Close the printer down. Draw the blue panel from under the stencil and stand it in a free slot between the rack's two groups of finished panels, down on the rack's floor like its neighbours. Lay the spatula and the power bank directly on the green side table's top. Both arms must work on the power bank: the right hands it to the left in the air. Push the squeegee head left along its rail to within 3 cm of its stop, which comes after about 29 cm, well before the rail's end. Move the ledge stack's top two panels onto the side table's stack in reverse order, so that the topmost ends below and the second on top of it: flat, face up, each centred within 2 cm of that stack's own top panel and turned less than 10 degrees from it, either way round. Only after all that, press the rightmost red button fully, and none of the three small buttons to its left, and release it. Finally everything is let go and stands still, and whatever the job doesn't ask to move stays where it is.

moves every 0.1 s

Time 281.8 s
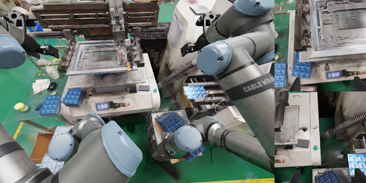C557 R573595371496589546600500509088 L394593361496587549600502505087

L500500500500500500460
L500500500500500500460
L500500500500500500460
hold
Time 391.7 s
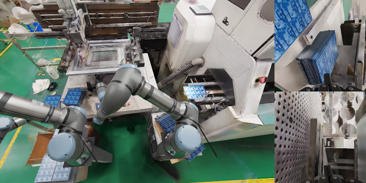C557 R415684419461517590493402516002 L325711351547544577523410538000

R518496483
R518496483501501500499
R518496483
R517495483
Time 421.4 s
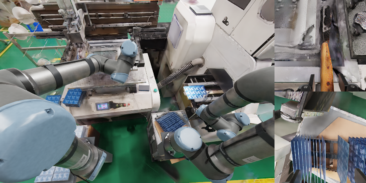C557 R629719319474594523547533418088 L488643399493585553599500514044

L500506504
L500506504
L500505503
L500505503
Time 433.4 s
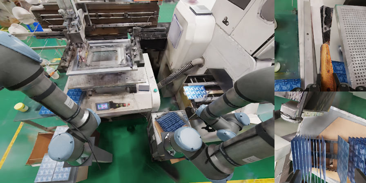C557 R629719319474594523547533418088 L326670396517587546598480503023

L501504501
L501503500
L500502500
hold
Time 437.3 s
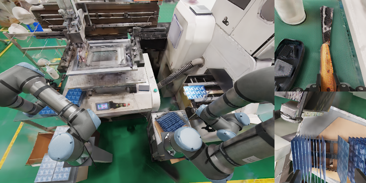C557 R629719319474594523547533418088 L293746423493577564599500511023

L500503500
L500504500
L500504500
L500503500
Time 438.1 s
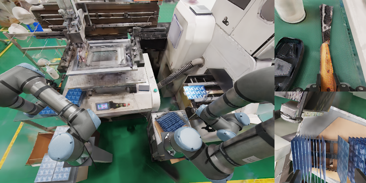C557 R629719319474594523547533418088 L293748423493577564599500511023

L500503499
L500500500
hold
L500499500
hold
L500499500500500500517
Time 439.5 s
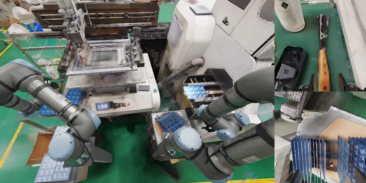C557 R629719319474594523547533418088 L295735421495577564600500507044

L532431460500522500514
L536433456501524500523
L538433454501526500522
L539434453501526500515
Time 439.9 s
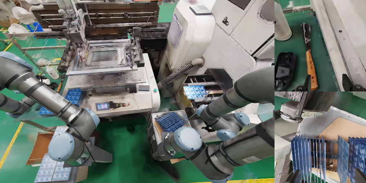C557 R629719319474594523547533418088 L303719411508577564599500488061

L539434452501526500514
L530450463501520500500
L521465474501514500500
L513480485500508500500
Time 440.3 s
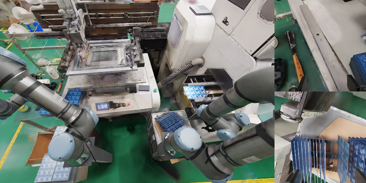C557 R629719319474594523547533418088 L310707402519576562596500470070

L507490493500504500500
L503495497
L501497498
L500499499
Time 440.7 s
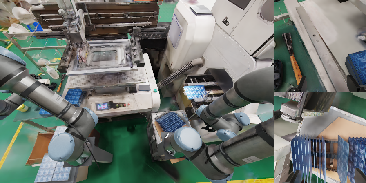C557 R629719319474594523547533418088 L312705400521576561595500468070

hold
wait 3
R499500502
R495499509499501502500
R489499519498503503500
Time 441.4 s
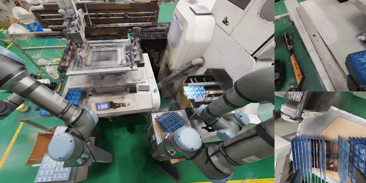C557 R629719319474594523546533418088 L311705400520576561595500468070

R481497532496505504500
R472496544495506506500
R463495553493508507500
R453494560491509507500
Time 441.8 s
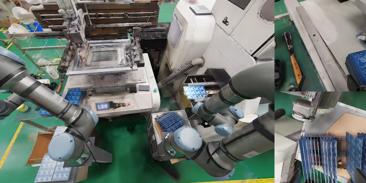C557 R623718329471593520541531414088 L311705400520576561595500468070

R443493563490510508500
R435493564488510508500
R428492561487510507500
R424492556487510507500
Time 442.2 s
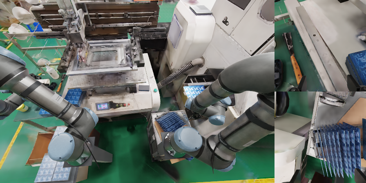C557 R608717344466593514531525408088 L311705400520576561595500468070

R423492550487510506500
R425493542488509505500
R431494534489508504500
R442495525491506503500
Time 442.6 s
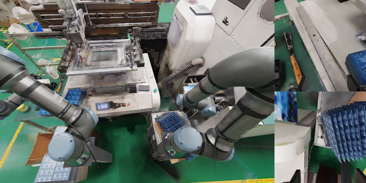C557 R591715354463593507523516404088 L311705400520576561595500468070

R456496517493505502500
R471497511496503501500
R483498506498502500500
R491498504
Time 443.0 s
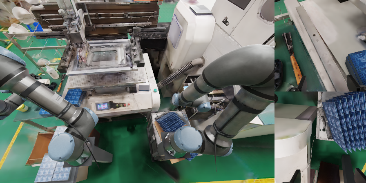C557 R582715357462592504520512403088 L311705400520576561595500468070

R496498503
R499499501
hold
hold
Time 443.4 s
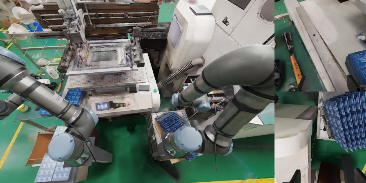C557 R582714358462592504520512403088 L311705400520576561595500468070

hold
R497501509499501501500
R489504531498503501500
R476510564497505501500
R457517598495509502500
R435526625494511503500
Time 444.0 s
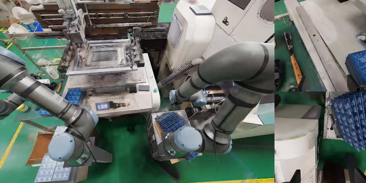C557 R577716371462592504516510402088 L311705400520576561595500468070

R443523604495510502500
R426530611494511503500
R413535609493511503500
R428530585494509502500
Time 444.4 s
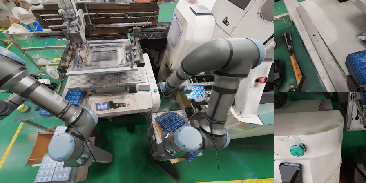C557 R560723398460592503506506400088 L311705400520576561595500468070

R419533582494509503500
R421533570494509502500
R432529557495507502500
R450521539496505502500
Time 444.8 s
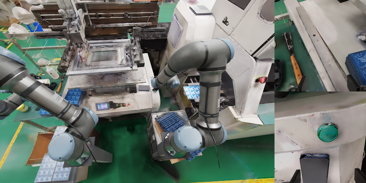C557 R542730416458591502499501400088 L311705400520576561595500468070

R469514523498503501500
R483508512
R492504505
R496502503
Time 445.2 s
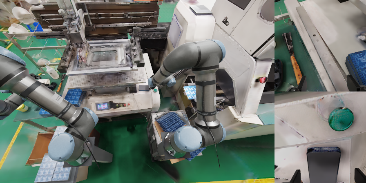C557 R536732420458591501497500400088 L311705400520576561595500468070

R498502502
hold
hold
hold
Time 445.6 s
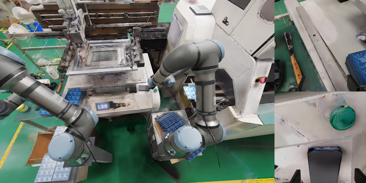C557 R536733420458591501497500400088 L311705400520576561595500468070

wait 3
R498504500
R495509500
R492513501
R490515501
R490516501
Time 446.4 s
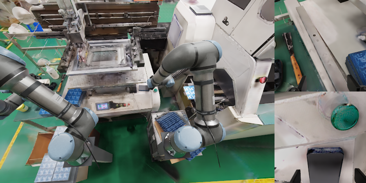C557 R534736420458591501497500400088 L311705400520576561595500468070

R491515501
R492514501
R492513502
R493511502
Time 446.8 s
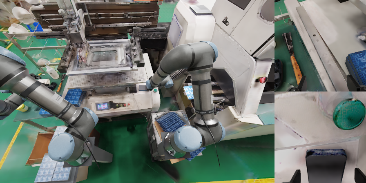C557 R532739421458591501497500400088 L311705400520576561595500468070

R493510501
R494509501
R495509501
R495508501
